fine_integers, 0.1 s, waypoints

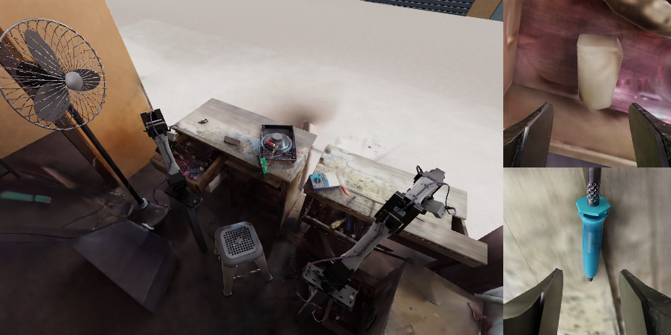R 524 -577 68, 25 -22 -94, -94 16 -29, 43. L 198 750 -52, 30 16 -94, 29 -96 -7, 58. Camera -389 -285 982, 57 37 -74, 54 -84 0
52416,-57730,6752,-19320,23546,-5210,4256,19815,75017,-5153,-29522,-4136,-4898,5831

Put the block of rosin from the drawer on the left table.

52413,-57739,6751,-19366,23638,-5065,4244,19587,75042,-5177,-29578,-4077,-4713,5764
